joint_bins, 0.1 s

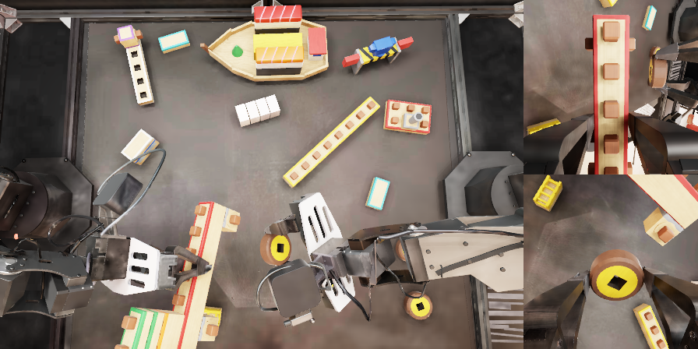R joints 13 -2 19 -11 34 -4, -78 -8 192, -4 63 -78, 92 33 22, 51. L joints -24 -22 36 25 41 -126, -97 116 215, -3 -66 -75, 0 -75 66, 31. Camera -29 15 697, 13 0 -99, -1 -100 0

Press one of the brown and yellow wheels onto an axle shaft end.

124 124 130 124 120 137 45 128 128 128 128 128 128 0
